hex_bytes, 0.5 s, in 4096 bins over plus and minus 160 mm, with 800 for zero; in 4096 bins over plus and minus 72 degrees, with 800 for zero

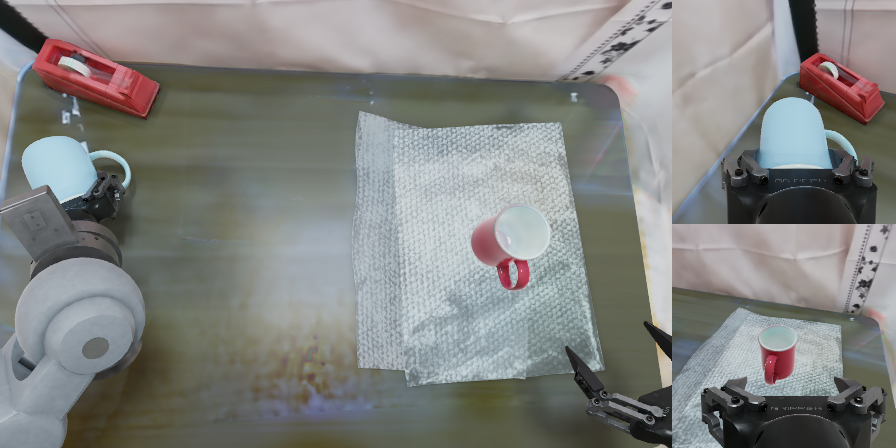R 365 528 -8, -21 59 78, 96 -1 27, 102. L -307 617 185, -42 68 60, 87 12 48, 80. Camera 699, 8 97 22, 100 -9 0

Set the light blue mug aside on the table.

8008008008008008000007187D29A88728157FD9CF
